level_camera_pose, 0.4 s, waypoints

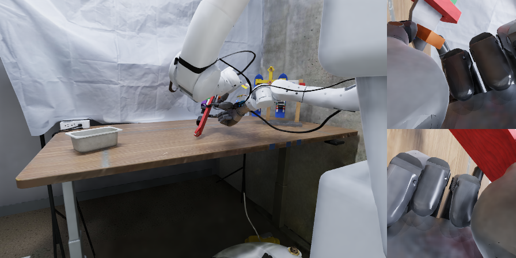R 76 119 1015, -100 9 -1, -6 -81 -59, 49, tips -75 -136 221, -75 -198 222, -31 -144 124, -10 -148 122, 4 -150 111. L 132 59 1076, -49 59 64, 25 -61 75, 23, tips -50 144 225, -48 177 225, -23 143 133, -3 147 129, 11 154 117. Camera 228, 0 20 98, 100 0 0
R519530504400509499494419441049t500500500i500500500m500500500r500500500l500500500 L533515519451559564525439575023t500500500i500500500m500500500r500500500l500500500

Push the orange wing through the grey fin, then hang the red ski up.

R519530504400510499493420441004i500501500 L533514519451559564525439575038t497495502i497506502
